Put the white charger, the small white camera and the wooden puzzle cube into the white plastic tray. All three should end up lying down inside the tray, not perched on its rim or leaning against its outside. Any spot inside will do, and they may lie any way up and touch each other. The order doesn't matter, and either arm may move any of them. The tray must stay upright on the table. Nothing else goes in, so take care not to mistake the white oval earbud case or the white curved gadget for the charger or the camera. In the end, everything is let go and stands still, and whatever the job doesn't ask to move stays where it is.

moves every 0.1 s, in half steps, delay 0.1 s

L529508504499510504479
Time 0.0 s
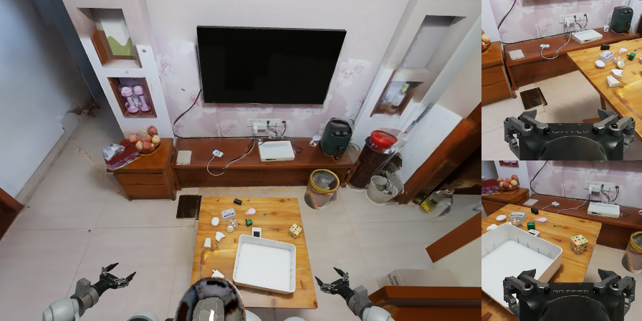C547 R601787345469556576592500538102e578758213 L374788347533558574592497461102e396758216

L558516507499522506479
L554512508499520504484
L552514506499520506500e465472495
L564516508499528508500e453466499
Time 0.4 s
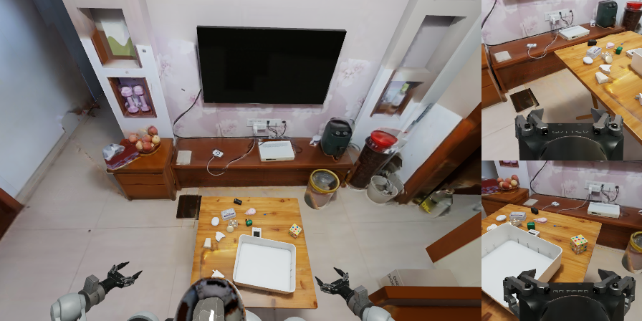C547 R601787345469556576592500538102e578758213 L383791348539560570587500451081e393757217

L559516505497526507500
L557516505497526509500
L566518506498530510500
L552510506499524506500
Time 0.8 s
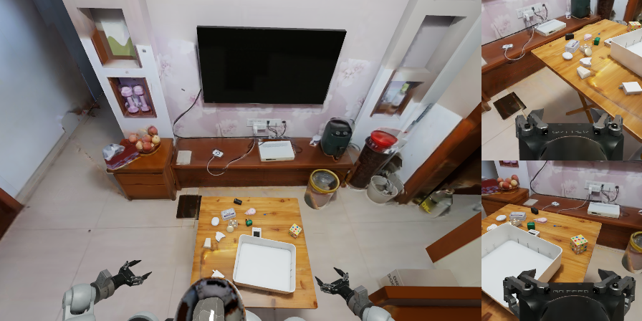C547 R601787345469556576592500538102e578758213 L395794349548564560576504435080e385752219

L552510508499526506500e453476525
L562518509497532509500e439472538
L545514503497522507500
L543512505499522506500
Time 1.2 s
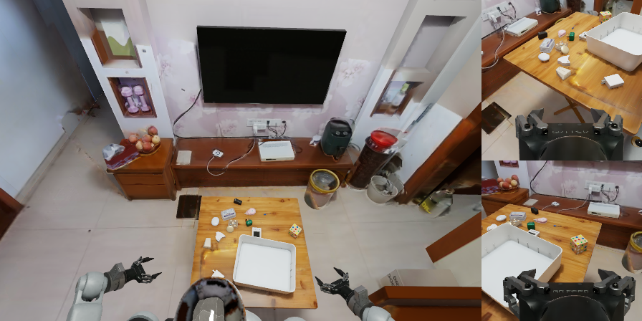C547 R601787345469556576592500538102e578758213 L406797351555567549561507421080e375748225

L560516509500532510500
L541510506499524506500
L541512504499524506500e459478547
L556518508497532509500e446470569
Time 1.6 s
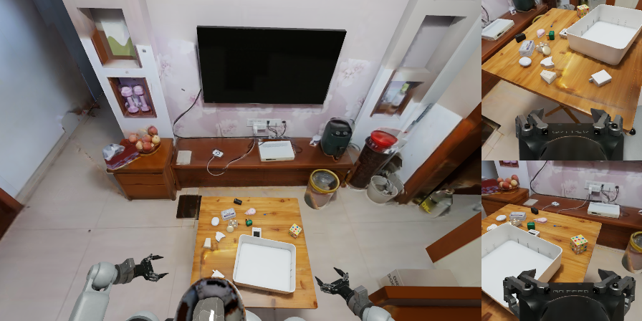C547 R601787345469556576592500538102e578758213 L416800352559571538546509411080e367745234

L570518507498538510500
L566520508498538512500
L566520508498538512500
L564518510498536510500
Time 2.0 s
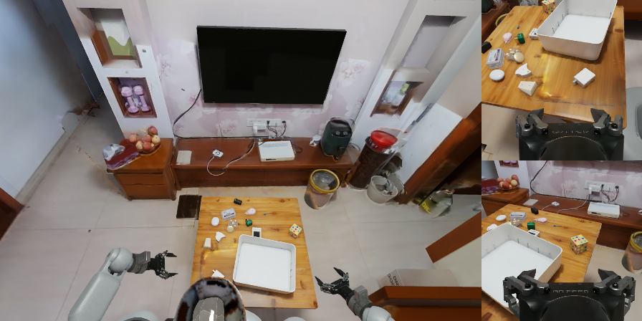C547 R601787345469556576592500538102e578758213 L430803353562576521520511403080e358741252

L566520508496536511500
L566520508496538513500
L538512508499522506500e503502568
L542510510499520504500e510508563
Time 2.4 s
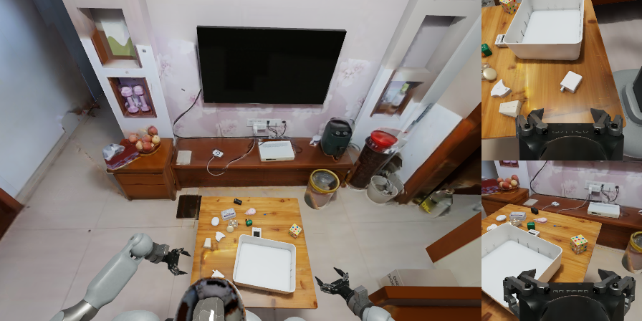C547 R601787345469556576592500538102e578758213 L443807355559581504494509401080e357742274

L550520508498530510500
L546510507499522506500
L544516507499520506500
L552528508497528509500e535514584
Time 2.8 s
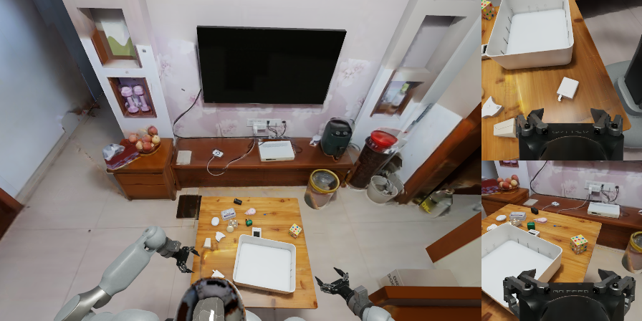C547 R601787345469556576592500538102e578758213 L451810356554584493477507403080e361746287

L549520504497522505500e521496572
L533530505499520506500
L539540502499524506500
L542540498497524507500
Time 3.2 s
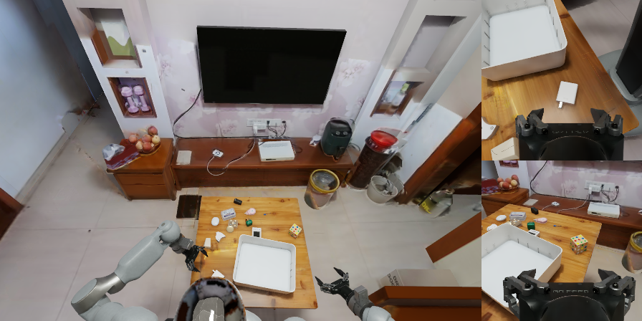C547 R601787345469556576592500538102e578758213 L460816356548586483459505409080e367748300

L521522503499512504500e511482545
L512520500498508502500e498470537
L500528500499510506500
L508528497499510504500
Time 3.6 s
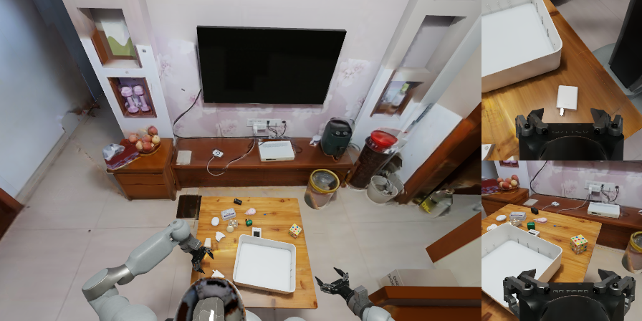C547 R601787345469556576592500538102e578758213 L465821356543587477450502414080e372748309

L508520499498508502500e506484525
L506516499500506502500e500476526
L500514502
L500512500498504502500
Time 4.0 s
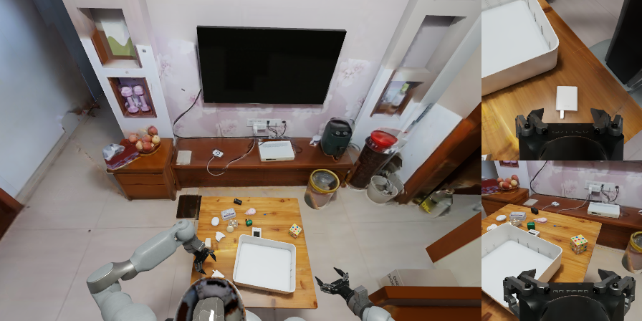C547 R601787345469556576592500538102e578758213 L467825355540588475445501416080e373746313

L502512502e503484520
L504510501500504502500e499478522
L498512500
L500508500500504500500
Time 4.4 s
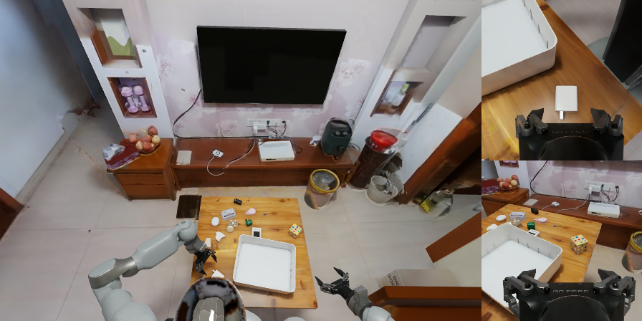C547 R601787345469556576592500538102e578758213 L468827355538588474443500418080e374744316

L502504500
Le500488510
Le497488509
L496500503
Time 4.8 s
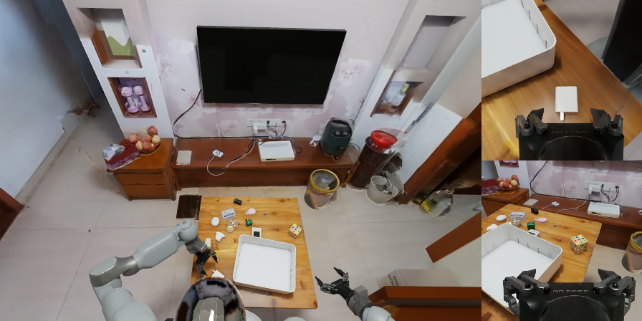C547 R601787345469556576592500538102e578758213 L468828355538588473442500419080e374743317

hold
hold
hold
hold
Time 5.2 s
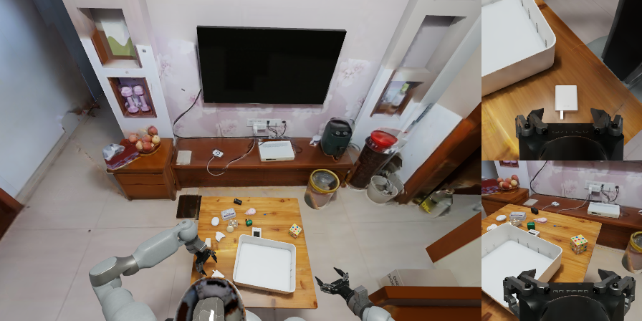C547 R601787345469556576592500538102e578758213 L468828355538588473442500419080e374742318

hold
hold
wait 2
L509520495
L518538487
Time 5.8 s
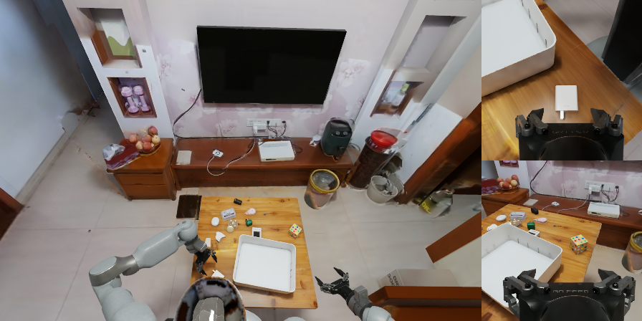C547 R601787345469556576592500538102e578758213 L468829356538588473442500419080e374743318

L525548478
L521542481
L518536485e511504508
L511520490e506496511
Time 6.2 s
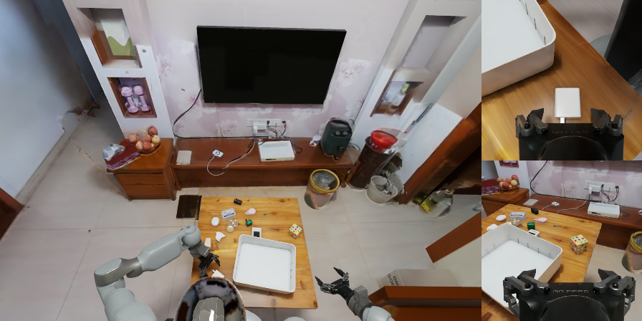C547 R601787345469556576592500538102e578758213 L472837353538588473442500419080e377746318

L507514495
L510516496
L511520492
L509518491
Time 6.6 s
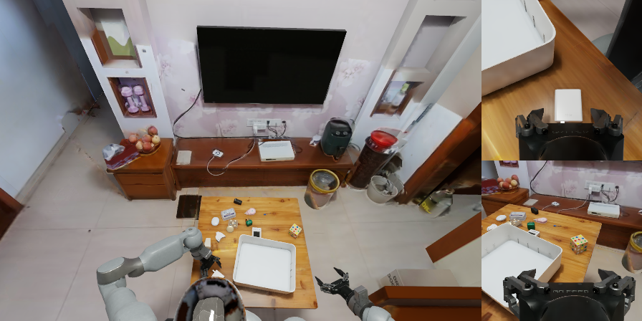C547 R601787345469556576592500538102e578758213 L474840352538588473442500419080e378746319

L507512493
L505510495
L507510495
L507512493
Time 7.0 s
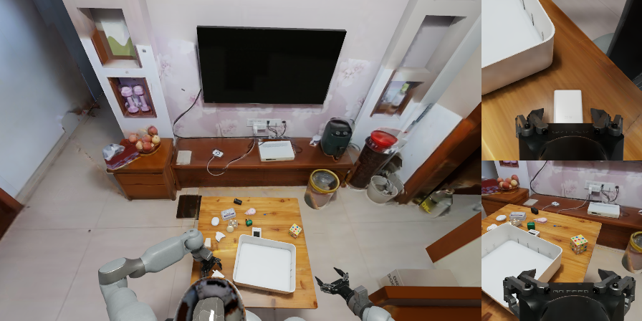C547 R601787345469556576592500538102e578758213 L474843351538588473442500419080e379747319

L507512493e505498507
L505508495e503496508
L504502499
L504500499
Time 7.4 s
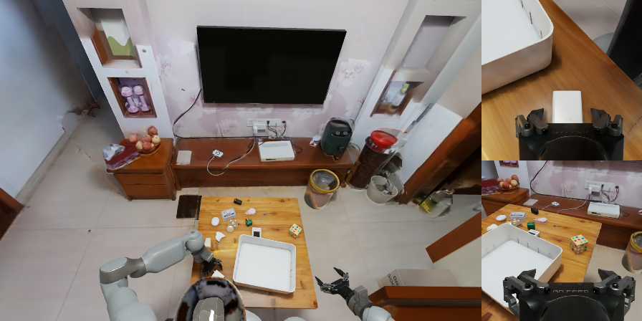C547 R601787345469556576592500538102e578758213 L475845350538588473442500419080e379747320

L504500497
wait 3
L502500498500500500460
L502500500500500500460
L500500500500500500460
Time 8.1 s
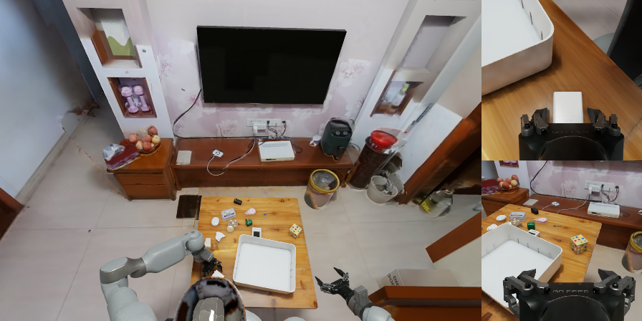C547 R601787345469556576592500538102e578758213 L476844350538588473442500419059e379747320

L500500500500500502460
L498500500500500502460
L498500500500500500460
L500500500500500500460
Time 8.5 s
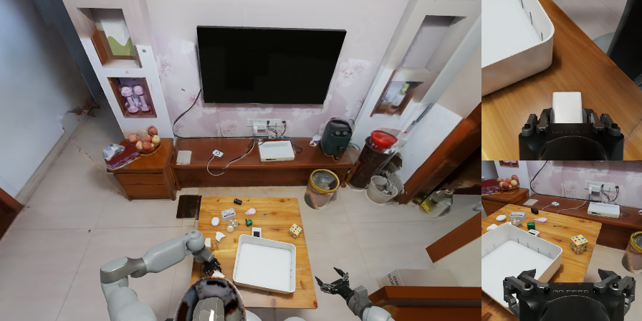C547 R601787345469556576592500538102e578758213 L476844350538589473442500419049e379746320

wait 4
L498468500
L498434500
L505400505
L510386502
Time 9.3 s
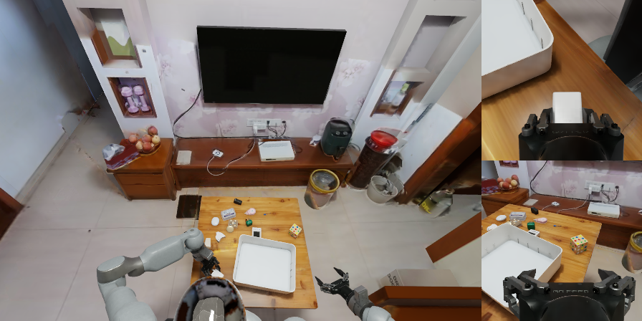C547 R601787345469556576592500538102e578758213 L475836350537589472442499418049e378744320

L531388505502504498490
L550396506
L566430506
L570460505502504498490
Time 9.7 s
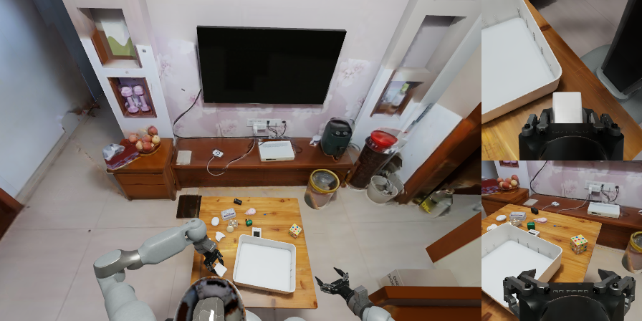C547 R601787345469556576592500538102e578758213 L481816351537589472442499419049e378738325

L569474503e546484550
L542484508e526472538
L540496510502502500490
L558502507
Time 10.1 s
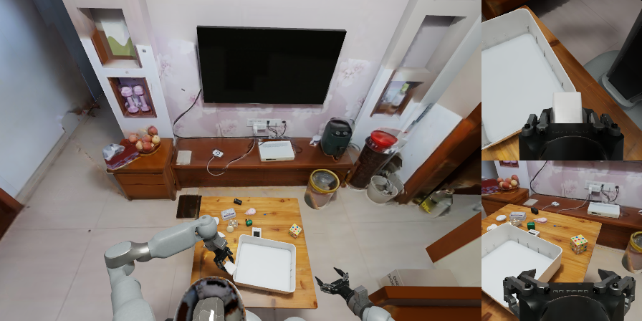C547 R601787345469556576592500538102e578758213 L493811352538588472440500420049e386736333

L576498506500504500490
L544498507e539486530
L542500510e537482529
L556502511
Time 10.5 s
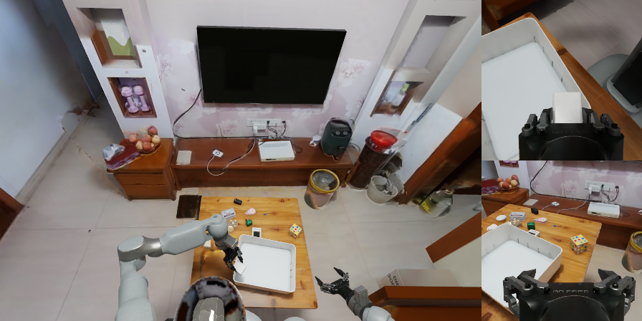C547 R601787345469556576592500538102e578758213 L504811352537588471439500421049e395736339

L576498506
L546498507
L544506509500502500490
L558514511e558490523
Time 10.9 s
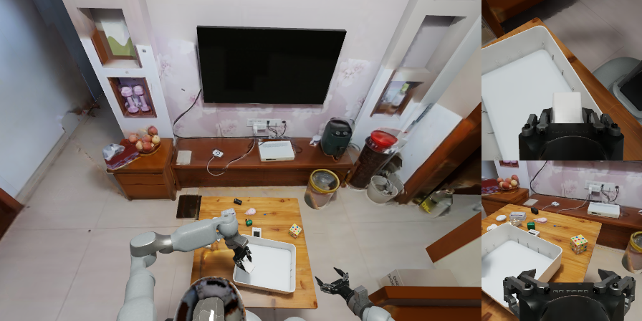C547 R601787345469556576592500538102e578758213 L516811353537588471439500421049e405736344

L572514507e568490524
L538510510
L530526508
L535546507500502500490
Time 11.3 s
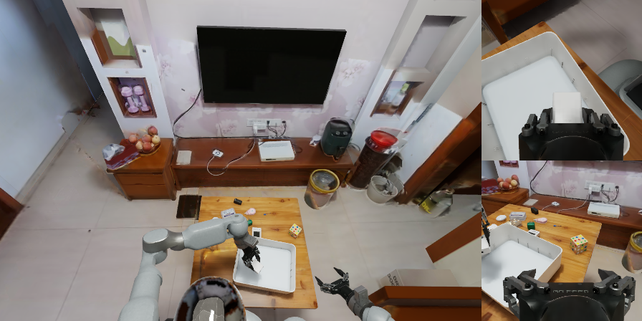C547 R601787345469556576592500538102e578758213 L527814355536589471438500422049e416736347

L545560501
L525538504
L507542503
L505556503
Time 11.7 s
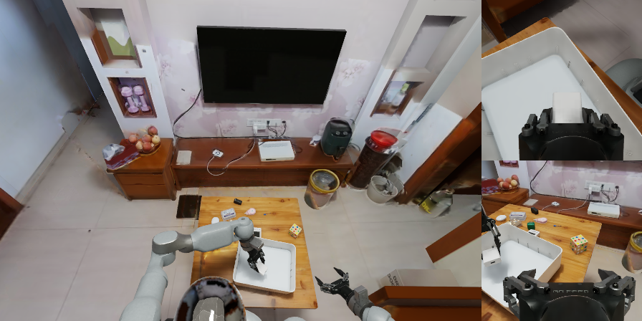C547 R601787345469556576592500538102e578758213 L533823355536589471437500422049e424739346

L505564495
L504548499500502500490
L502538502
L502532502
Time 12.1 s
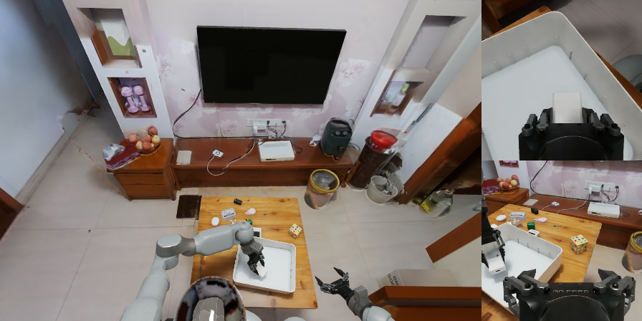C547 R601787345469556576592500538102e578758213 L533834355536589470436500423049e427743344

L502528500
L502522500
L502518498
L502514498
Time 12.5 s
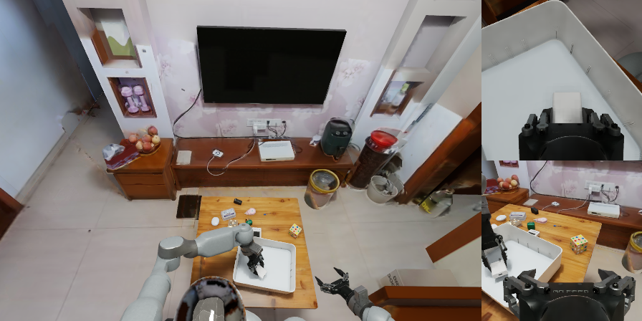C547 R601787345469556576592500538102e578758213 L533839356536589471436500423049e428745343

L502512498
L504510499
L504512499
L504510497
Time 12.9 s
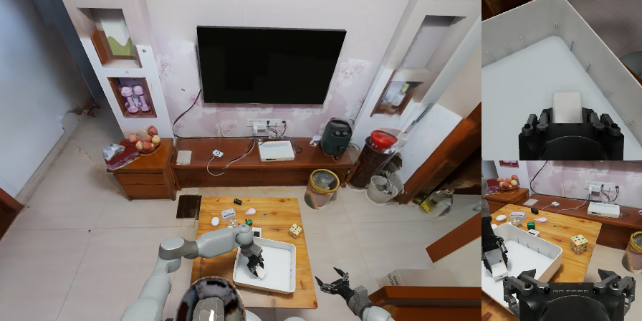C547 R601787345469556576592500538102e578758213 L533842356536589470436500423049e429746343

L502508498
L502504498
hold
hold
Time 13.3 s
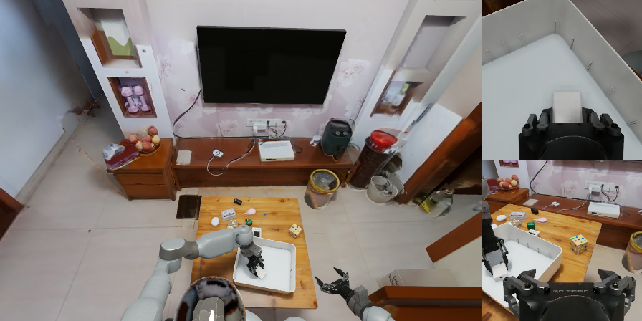C547 R601787345469556576592500538102e578758213 L533843356536589470436500423049e429746342

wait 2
L502498500500500500539
L502496500500500500539
L502498500500500500534
L502498500500500500515
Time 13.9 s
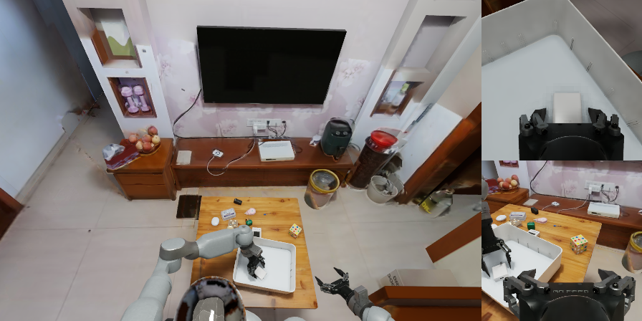C547 R601787345469556576592500538102e578758213 L533843355536589470436500423078e429747342

hold
hold
hold
R498510529497496496484 L500468502
R497520557495492495484 L500440502
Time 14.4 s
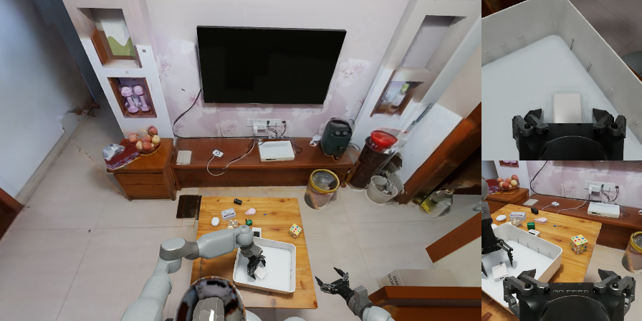C547 R601788346469557576592500538100e579758214 L533842355535589470436499423087e429746343

R496514551495492497489 L503446504
R498516551495492495500 L496450499500498498500
R499522561493490491500 L490440498500494498500
R497522569493488491500e572482562 L490428504502494498500
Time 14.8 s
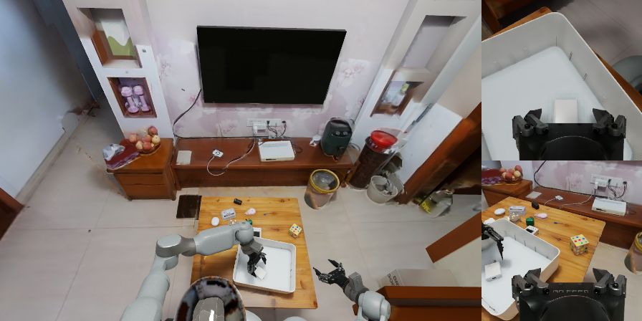C547 R601791357467561572590497544087e588758222 L533831355536588471438500422087e425743345

R499514547495492495500e553482540 L497450496
R499518545493492495500 L483458495501496496500
R499524559491490493500 L461454496499492496500
R499522571490486489500 L453446499501490496500
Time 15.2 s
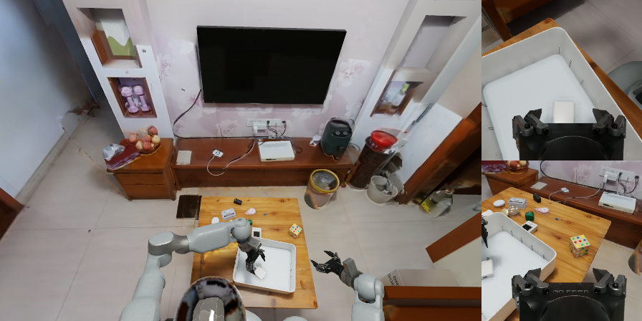C547 R600795368465566566586496550087e600755233 L530820355539588473441501419087e418739345

R501516548493490493500 L475460494502494498500
R501516548491492493500 L466474491500494498500
R499522559489490492500e551464579 L446478492499492496500
R499520571489486492500e551460593 L431480497501488496500
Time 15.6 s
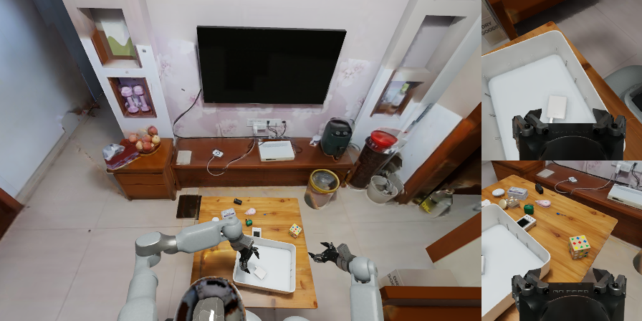C547 R599799379464572559582495557087e609752247 L522813355542587476446502416087e407737343

R505516546491490493500 L458486490500494498500
R503516546491492493500 L458490488500494498500
R499522559489490494500 L442490493501490496500
R501522571489488492500 L426492493501488496500
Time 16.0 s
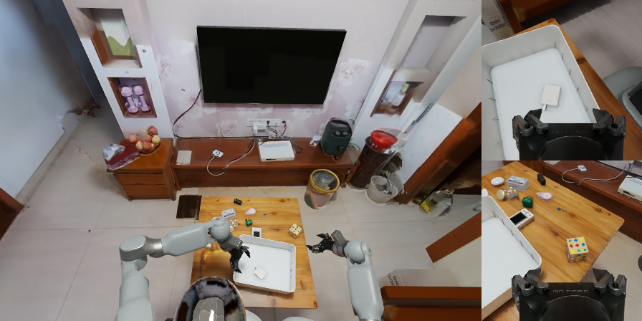C547 R599803390463578550577495564087e615747263 L511810354545587479452504412087e394736338

R504514550493492495500 L456492491500492498500
R495518547493492497500 L456492491500492498500
R496532553489490494500 L442490493499490496500
R490534566487488494500 L428492493499488496500
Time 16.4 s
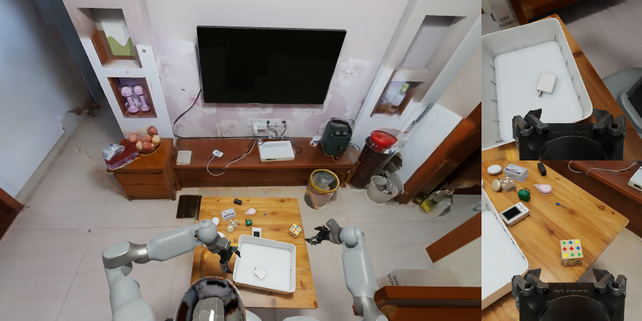C547 R599808401464583542572496570087e614746280 L499808354548586483459505409087e381735330

R495522547491494497500 L456492493501492496500
R493528533494496499500 L456494491502492498500
R496546527493492497500 L442490491499490496500
R487554530491492497500e475492563 L428490493499488496500
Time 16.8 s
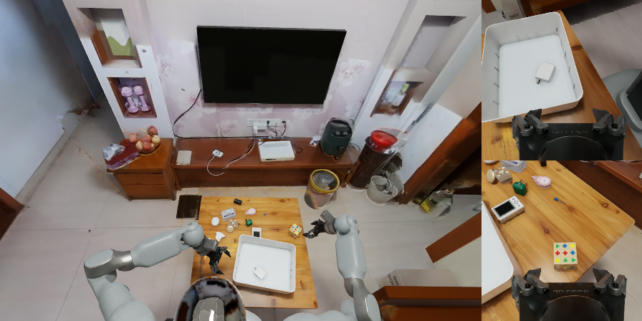C547 R598814410464587535567498574087e610746295 L488806353552585487466506406087e370732321

R493534519493496497500e488488540 L455494495502492498500
R501510508 L456494493502494498500
L442490491499492496500
L426492495500488498500e453474430
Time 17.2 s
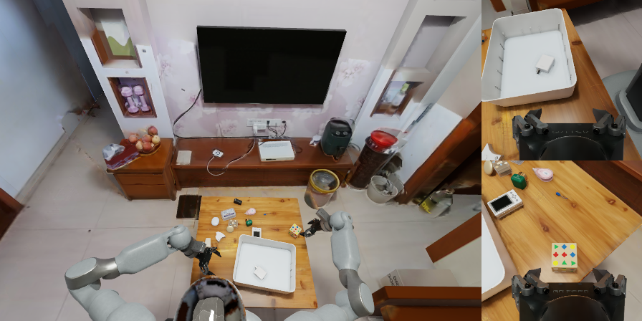C547 R596820413464588531565500576087e607745302 L476805352554583491472508404087e361727311

L457494495500492498500e473488454
L456494493500494498500
L442492493502492498500
L435494496502490498500
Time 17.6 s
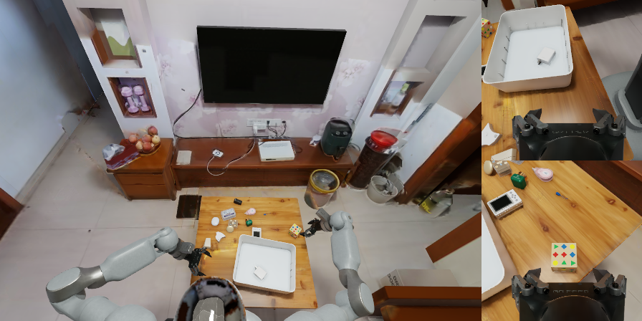C547 R596820413464588531565499576087e607745302 L465803351556583494478508403087e354722301

Re508488501 L454494493500494498500
Re510486500 L463496496500494500500
R504500497 L469496497
L471496496500496498500
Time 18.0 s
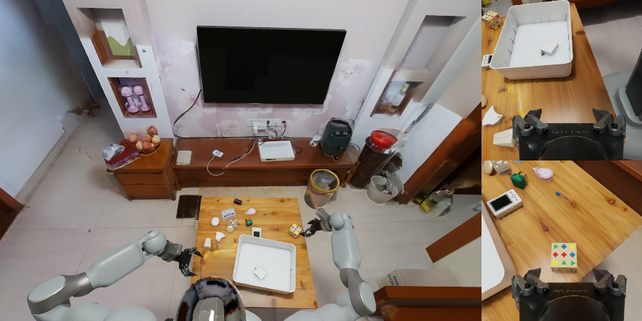C547 R597820413465588531565499576087e608744303 L455802351557582498483509402087e350716292

L477496497
L480500499
L484500499
L484500499500498500500
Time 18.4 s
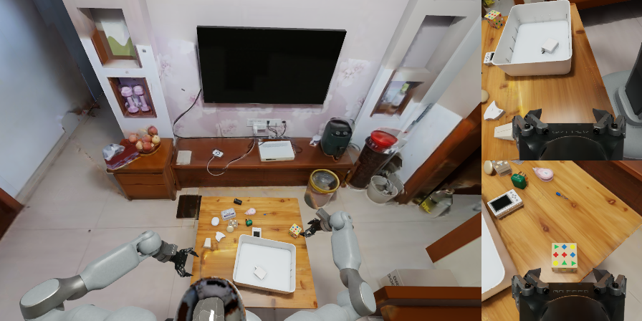C547 R596820413464588531565500576087e608744302 L451801350558581498485509402087e348713289

L486500498
L488500498500498500500
Re506488501 L488500498
Re508488501 L490500500
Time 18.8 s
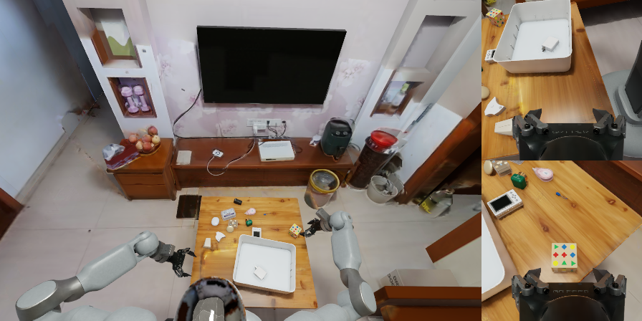C547 R596820413464588531565500576087e608743302 L449801350558581499486509401087e348711287

R504502497 L494500499
hold
hold
hold
hold
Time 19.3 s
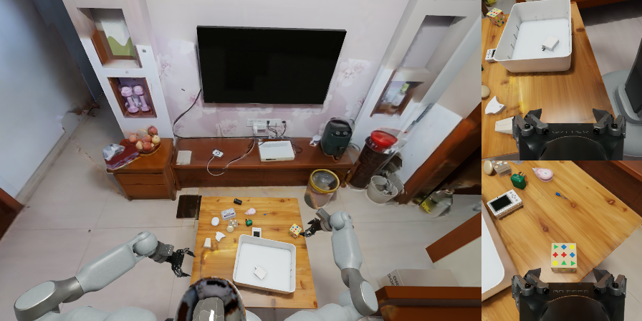C547 R596820413465588531565499576087e609742302 L448801350558581499486509401087e347710287

hold
hold
hold
R491520507
R482544513
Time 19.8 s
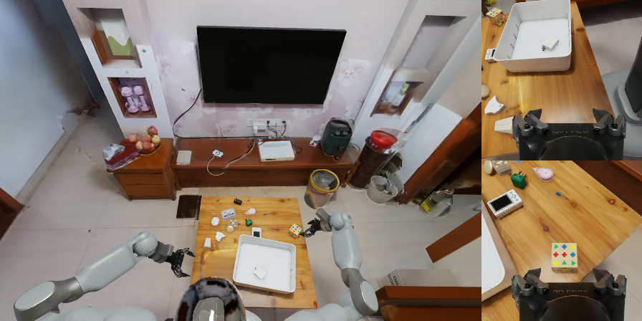C547 R596820413465588531565499576087e609742303 L448801350558581499486509401087e347710286

R472560513
R476556512
R481548509
R491526505
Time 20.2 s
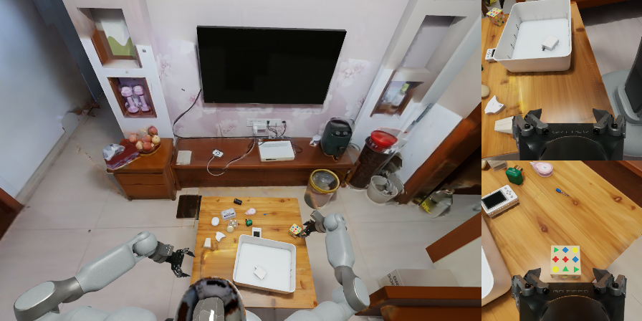C547 R592830416465588531565499576087e604746306 L448801350558581499486509401087e347710286

R491520505
R491522509
R487524506
R492520503
